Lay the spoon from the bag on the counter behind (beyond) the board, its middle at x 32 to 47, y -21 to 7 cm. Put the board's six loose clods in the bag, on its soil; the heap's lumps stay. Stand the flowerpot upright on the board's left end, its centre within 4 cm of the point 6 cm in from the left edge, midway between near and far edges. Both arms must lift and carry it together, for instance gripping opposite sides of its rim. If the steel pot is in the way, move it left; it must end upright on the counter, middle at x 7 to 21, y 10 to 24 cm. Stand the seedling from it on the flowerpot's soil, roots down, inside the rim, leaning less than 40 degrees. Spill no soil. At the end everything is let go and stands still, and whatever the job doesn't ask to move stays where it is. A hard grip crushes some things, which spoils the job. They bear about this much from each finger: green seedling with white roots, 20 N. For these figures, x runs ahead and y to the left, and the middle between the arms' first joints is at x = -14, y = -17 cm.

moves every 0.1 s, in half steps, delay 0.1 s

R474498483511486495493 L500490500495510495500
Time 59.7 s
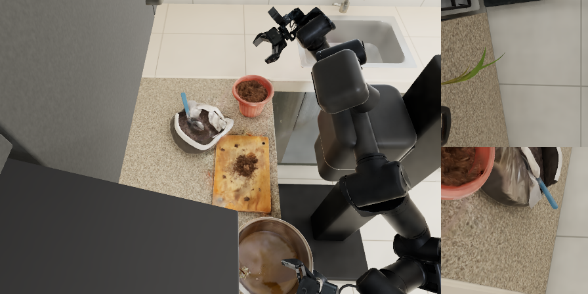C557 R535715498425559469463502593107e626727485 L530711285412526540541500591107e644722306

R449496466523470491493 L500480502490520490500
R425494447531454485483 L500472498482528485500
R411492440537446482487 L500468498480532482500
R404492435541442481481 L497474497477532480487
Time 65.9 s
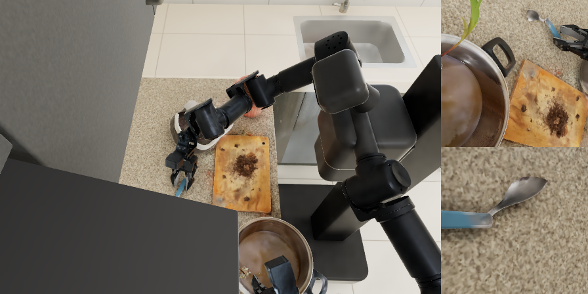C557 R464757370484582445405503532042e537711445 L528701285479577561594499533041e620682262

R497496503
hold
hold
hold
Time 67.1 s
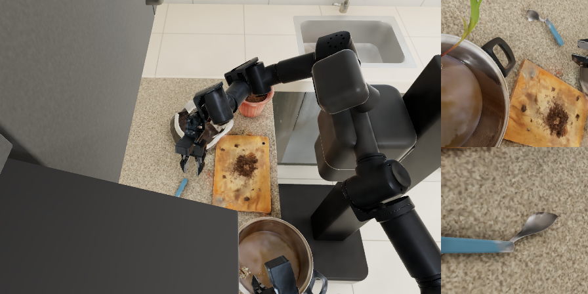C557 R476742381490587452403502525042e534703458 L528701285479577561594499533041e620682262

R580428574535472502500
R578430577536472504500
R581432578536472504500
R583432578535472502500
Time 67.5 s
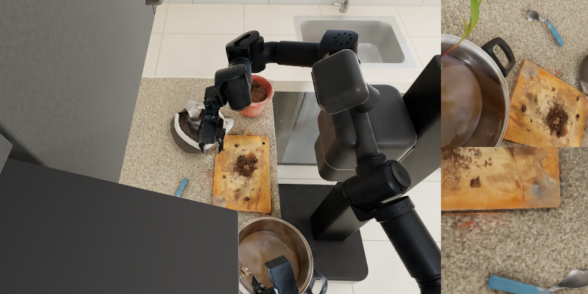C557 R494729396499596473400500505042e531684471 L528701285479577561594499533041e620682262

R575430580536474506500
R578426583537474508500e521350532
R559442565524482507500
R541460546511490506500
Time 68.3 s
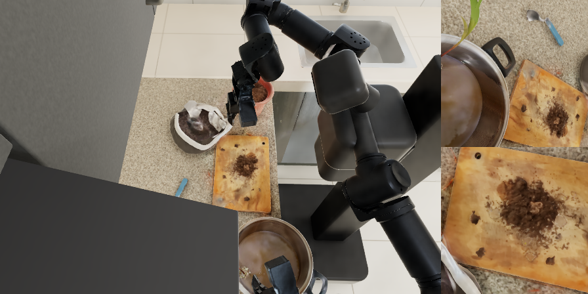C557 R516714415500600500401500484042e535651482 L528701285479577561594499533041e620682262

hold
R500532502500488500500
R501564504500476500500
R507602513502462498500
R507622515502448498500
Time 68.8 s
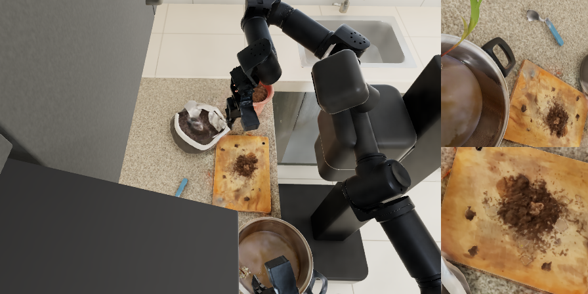C557 R515722415498600499404498471042e536652484 L528701285479577561594499533041e620682262

R511632520503446495500
R511628520503448497500
R510602516503470497500
R511580514503492495500
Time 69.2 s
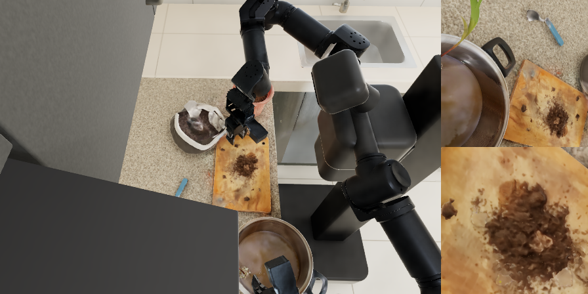C557 R515746416498600499422498438042e537657488 L528701285479577561594499533041e620682262

R505540503e495532497
R508516500e498520502
R503504497
hold
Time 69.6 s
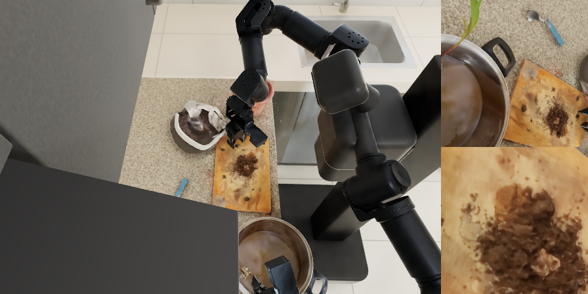C557 R515754417499600500423499436042e536662488 L528701285479577561594499533041e620682262

hold
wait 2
R502512500
R502524500
R504524499
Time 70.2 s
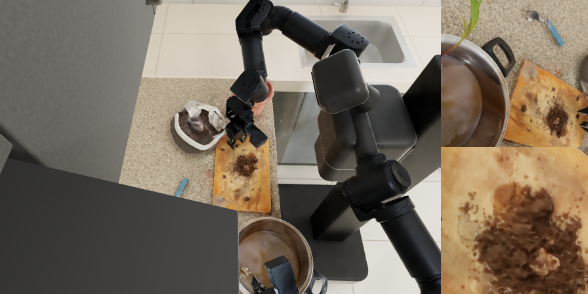C557 R515755417499600499423499436042e536663488 L528701285479577561594499533041e620682262

R504516501
R500510500
R500508500
R502506500
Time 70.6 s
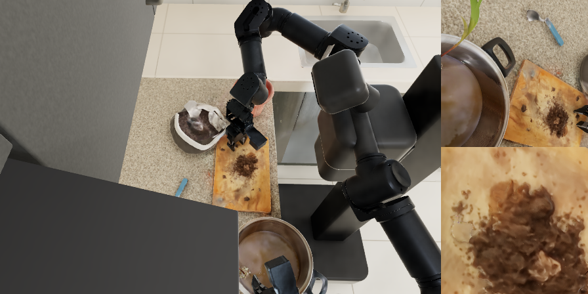C557 R516757417500600499423499436042e536664487 L528701285479577561594499533041e620682262

R502504502
R502504502
R502504502
R502504502
R502504502
R502504502
R502504502
R502502502
R502498502
R502500502502500500460
R502500502502500500460
R500498502500500500469
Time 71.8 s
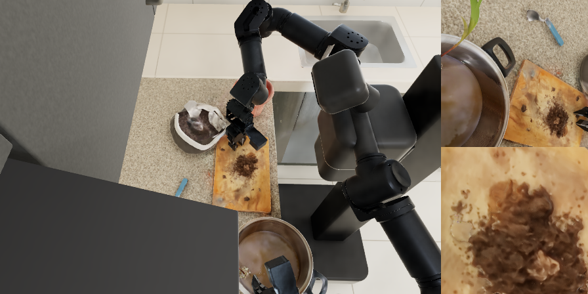C557 R516757417499600500423499436029e536664487 L528701285479577561594499533041e620682262

R500500502500500498474
R500500502500502498474
R500500502502502500474
hold
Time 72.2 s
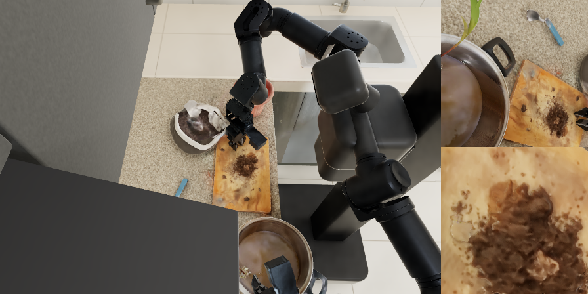C557 R516757417500600500423500437027e536664487 L528701285479577561594499533041e620682262

hold
hold
hold
R500462502
R498424502
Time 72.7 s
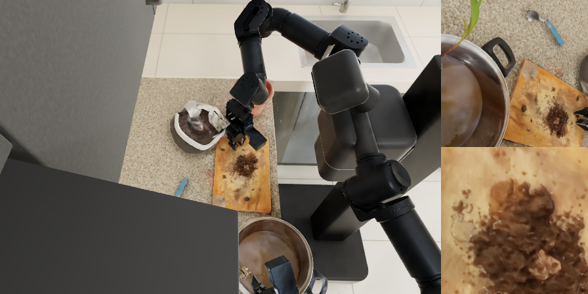C557 R516756417501600501423501437027e536663487 L528701285479577561594499533041e620682262

R477380499
R467360501
R434368508497500507490e528460526
R409384514497500507490e521478522
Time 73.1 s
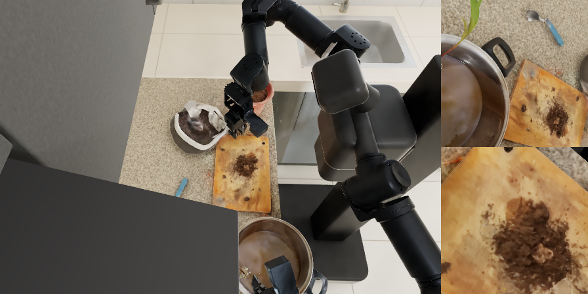C557 R514735418502600501423503436027e539654490 L528701285479577561594499533041e620682262

R388460523497504505490
R375524526
R402582528
R425606521e475570479
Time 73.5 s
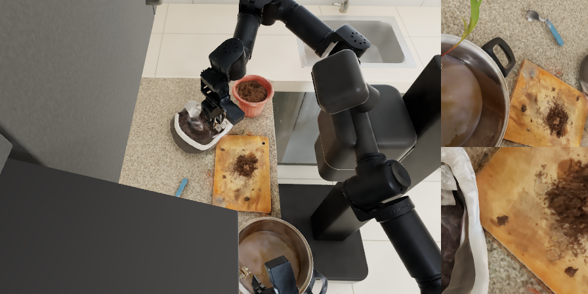C557 R492729422499600500423499436027e540655491 L528701285479577561594499533041e620682262

R458598513e480566484
R483582506
R494542499500500498514
R498516500500500498512
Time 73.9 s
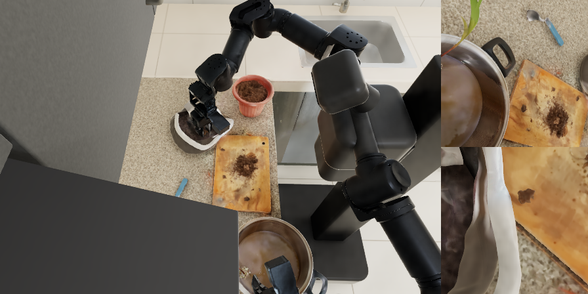C557 R483746425500600500423500437027e536665488 L528701285479577561594499533041e620682262

R498502498500500500510
hold
hold
hold
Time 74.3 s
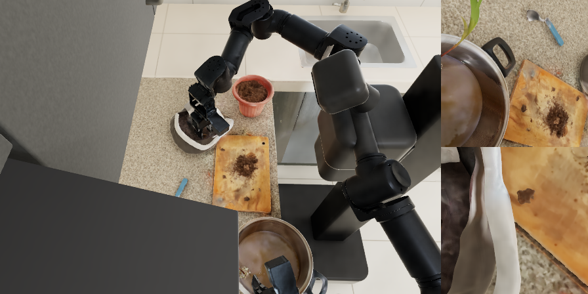C557 R483747425500600500423500437037e536665487 L528701285479577561594499533041e620682262

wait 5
R502464491
R507430484
R519412447
R535412416
R551446386e471494445
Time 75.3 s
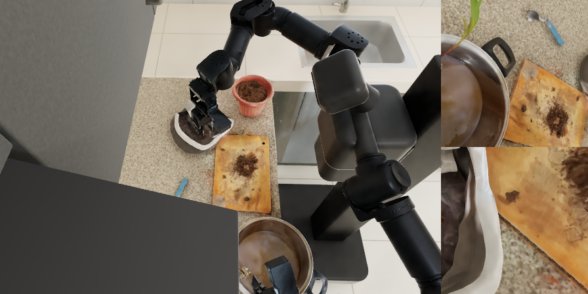C557 R486735418501600500421501438037e535662484 L528701285479577561594499533041e620682262

R553476378e464514428
R563526377
R560552382
R551584407
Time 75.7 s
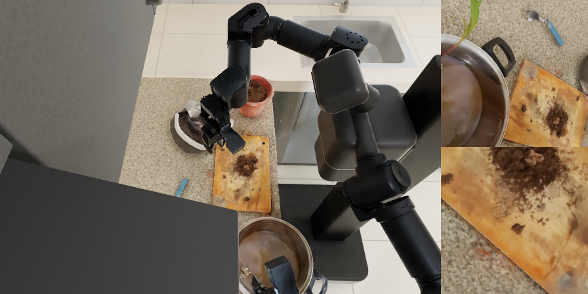C557 R496733395499600500422499438037e528663470 L528701285479577561594499533041e620682262

R541604425
R529598463e495574460
R521580483e502566481
R511546495
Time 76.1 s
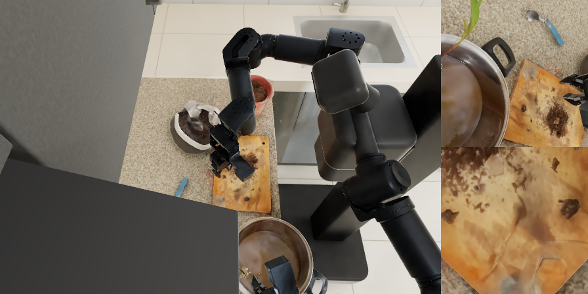C557 R502750382499600500423499437037e525674458 L528701285479577561594499533041e620682262

R508518498
hold
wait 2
R500512500
R500522500
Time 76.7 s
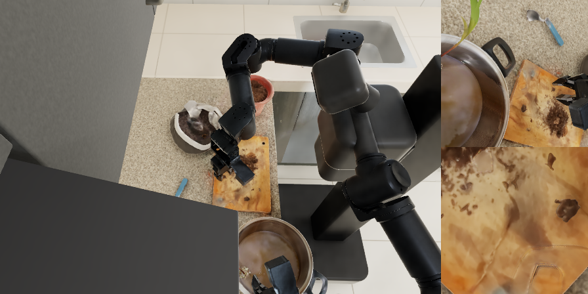C557 R503754382500600500423500437038e525678457 L528701285479577561594499533041e620682262

R502522502
R502514502
R502506500500500500462
R500502500500500500462
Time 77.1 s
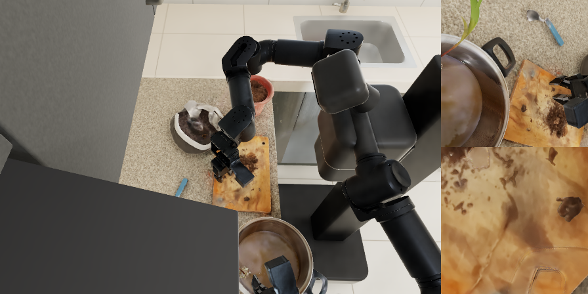C557 R503757382500600500423500437031e526680457 L528701285479577561594499533041e620682262

R500502500500500500475
R502502502500500500483
R502502502500500500483
R502502502500500500483
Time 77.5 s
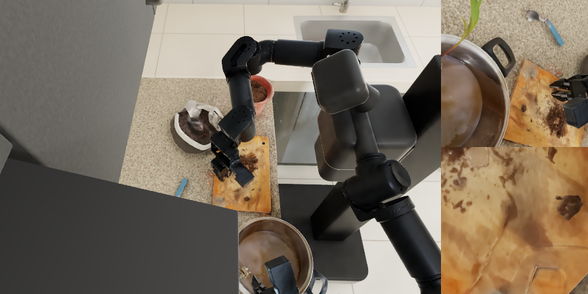C557 R503757382499600500423499437018e526679457 L528701285479577561594499533041e620682262

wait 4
R497468507
R494436510
R473398524495500507490
R460382542492500510490
R441394568492500510490
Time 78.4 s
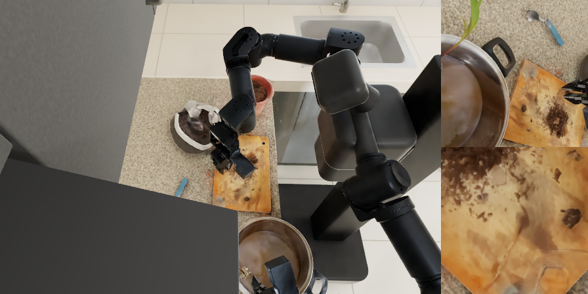C557 R502745386500600499423499436018e526674463 L528701285479577561594499533041e620682262

R433412585492500512490e529472592
R426442600492502512490e538492596
R425466605492502510490
R424502609493504508490
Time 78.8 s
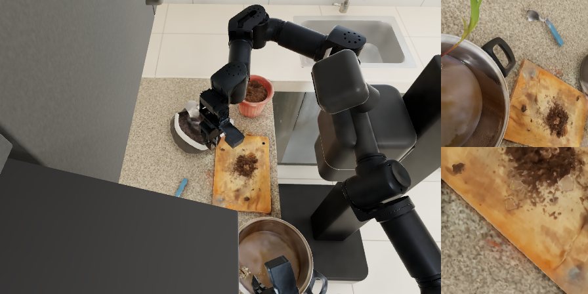C557 R489731403493600494424491435018e532668480 L528701285479577561594499533041e620682262

R424520609493504508490
R441552593497504503490
R455572574e520544524
R475572543e510546508
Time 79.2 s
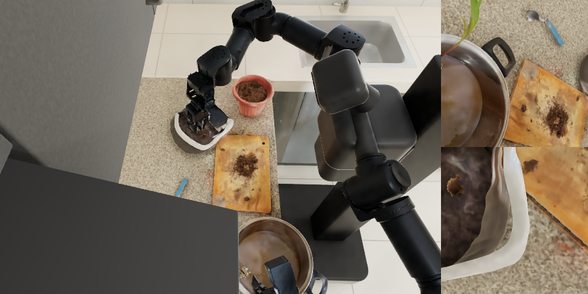C557 R476737423489599491424486437018e538671491 L528701285479577561594499533041e620682262

R488562521
R495532505498500500521
R498508498500500500521
R497496497500500502517
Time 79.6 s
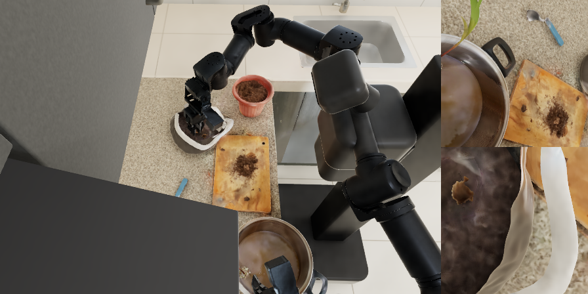C557 R474748427490599491423486437027e540677492 L528701285479577561594499533041e620682262

R495494497
R498496498
R496496499
R498496498
R498496498
R498496498
R498496498
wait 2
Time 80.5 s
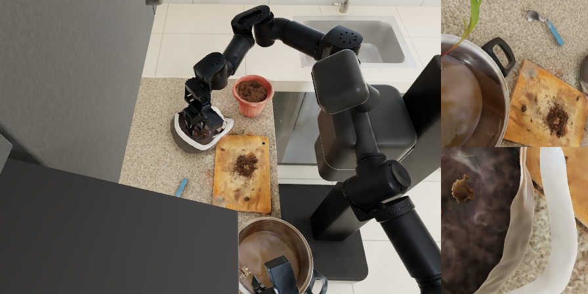C557 R474747427489599491423486437037e540677492 L528701285479577561594499533041e620682262

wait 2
R515466493
R529432483
R560412464502492498500
R586412452505486495500
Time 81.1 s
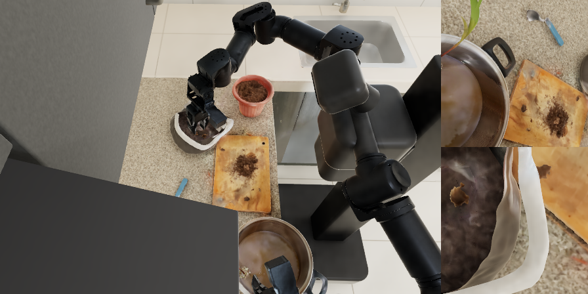C557 R478739424490599492423487437037e540674492 L528701285479577561594499533041e620682262

R604460442508482492500
R607506437508480492500e485518479
R588574452510480490500e486550472
R561620468508484488500
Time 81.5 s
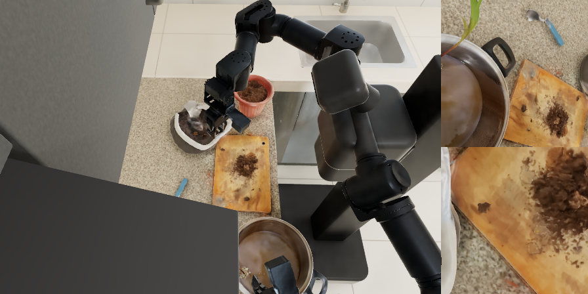C557 R497733413495600497431494428037e538673491 L528701285479577561594499533041e620682262

R538620487506492490500
R522596497503496493500
R511552502
R509522502
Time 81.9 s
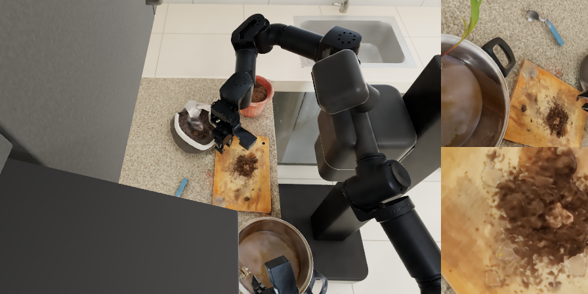C557 R503752410499600499435498424037e537682487 L528701285479577561594499533041e620682262

R504504499
R502504502
R502504502
R502504502
R502504502
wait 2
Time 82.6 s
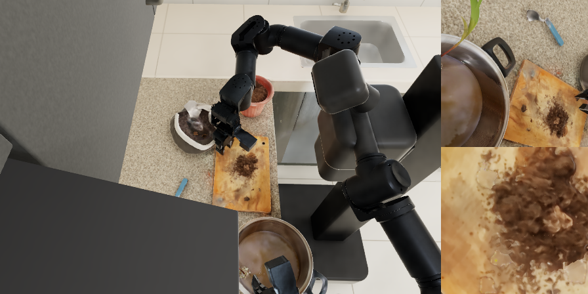C557 R503754410500600499435499424037e537683487 L528701285479577561594499533041e620682262

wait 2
R500510500
R500520500
R502520500
R502512500
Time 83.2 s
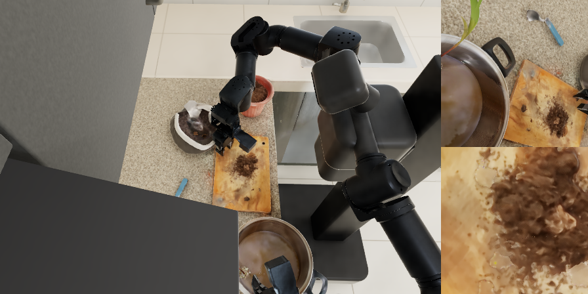C557 R503756410500600499435499424037e537683487 L528701285479577561594499533041e620682262

R502504498502500500462
R500502498502500500462
R502502500500500500475
R503504503500500500481
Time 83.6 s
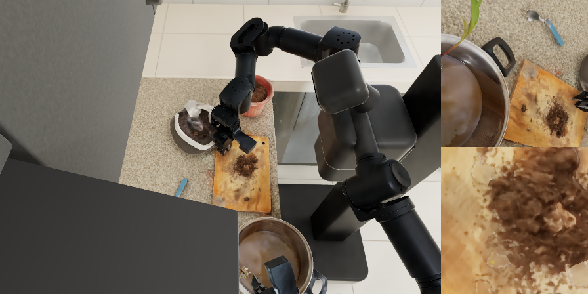C557 R503757410499600500435499424020e537684486 L528701285479577561594499533041e620682262

R503504503500500500481
R502502502502500498481
R502502502
R502502502
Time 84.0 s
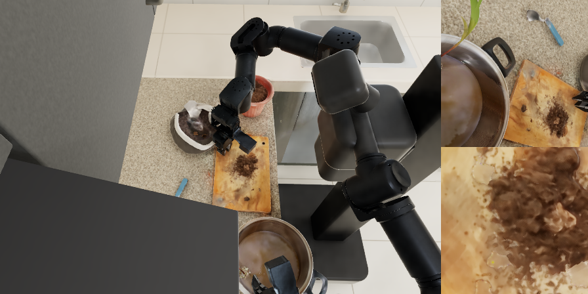C557 R503757410499600500435499424020e537684486 L528701285479577561594499533041e620682262

R502504502
R502504502
R502502502
R502502502
R502504502
R502504502
R501466504500502500490
R499428504
R483380506498508502490
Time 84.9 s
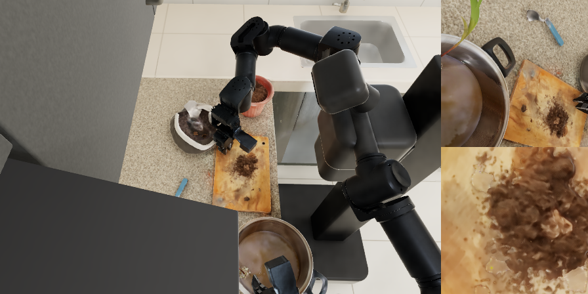C557 R504754411502600501435502424020e537682487 L528701285479577561594499533041e620682262

R472358512499512504490
R445366531497514507490
R424384547497516507490
R406454568499518504490
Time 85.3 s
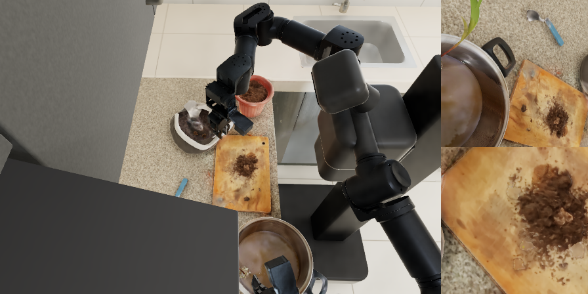C557 R498730415502600501429502430020e538673489 L528701285479577561594499533041e620682262

R398514576499516504490
R421572567500512500490
R444602551500506498490
R472596529
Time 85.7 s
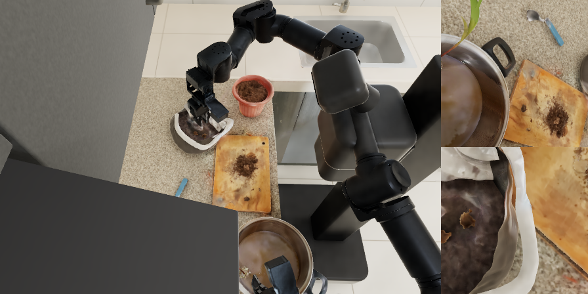C557 R480735429499600500423499436020e539673492 L528701285479577561594499533041e620682262

R489576515
R497538503500500500517
R500514500500500500517
R500498498500500500514
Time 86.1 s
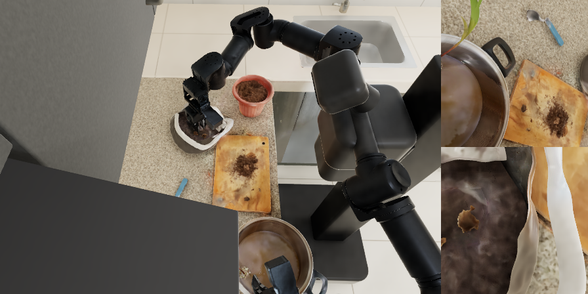C557 R478747432500600500423500437026e539678491 L528701285479577561594499533041e620682262

hold
hold
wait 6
R510464488
R520430477
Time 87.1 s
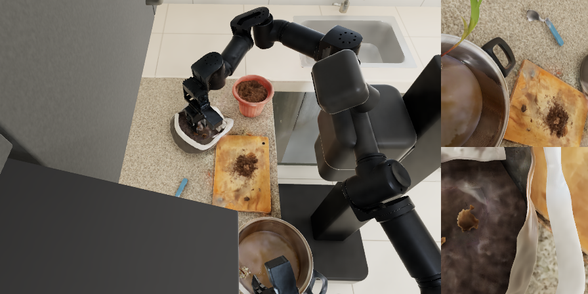C557 R478746431501600500422501437035e539678490 L528701285479577561594499533041e620682262

R543418445499496504500
R569428423499492504500
R591454402498480500500
R594476395500474500500
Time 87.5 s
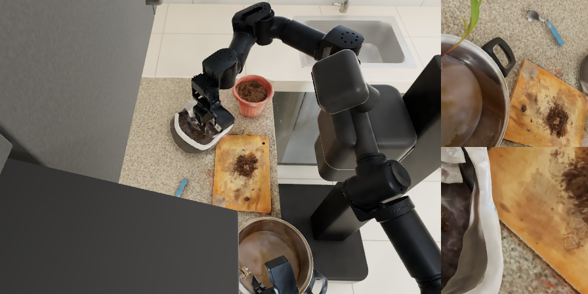C557 R489733420500600500424500434035e537674489 L528701285479577561594499533041e620682262

R597498394500472500500
R599510394500472502500
R600524398500472500500
R602534397500470498500
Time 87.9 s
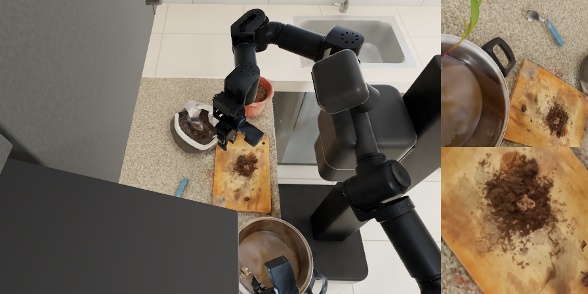C557 R508731398499600500437499422035e532674479 L528701285479577561594499533041e620682262

R599544400500470498500
R599552400500472500500e476518399
R589568413502480500500e484528399
R581576423502484500500
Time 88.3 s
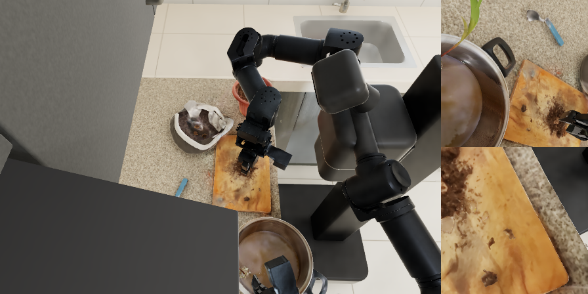C557 R526740378499600499452498412035e526678461 L528701285479577561594499533041e620682262

R558576446502492498500
R542570468
R520542487
R510516498
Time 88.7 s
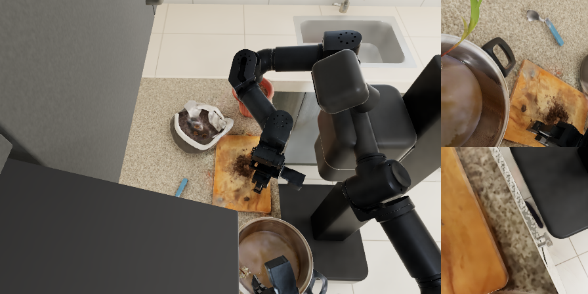C557 R536753368499600500457499410035e526685448 L528701285479577561594499533041e620682262

hold
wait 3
R500514498
R500522498
R502520500
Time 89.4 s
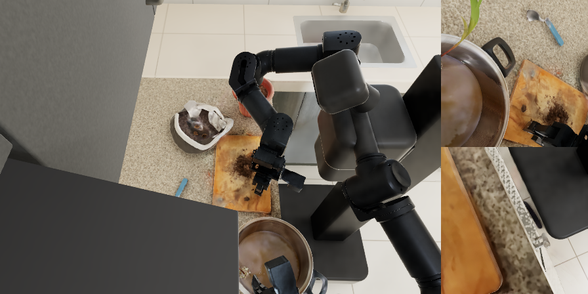C557 R536755368499600500456499410035e526686447 L528701285479577561594499533041e620682262

R504512499
R502506500500500500464
R502502500500500500464e504512501
R502502502502500498476e503512503
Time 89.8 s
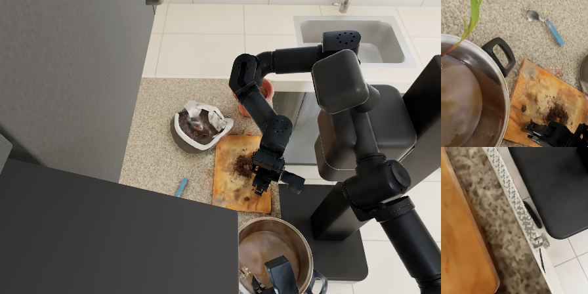C557 R536757367499600499457499410023e527688447 L528701285479577561594499533041e620682262

R502502502502500498479
R502502502500500500479
R502502502500500500479
hold
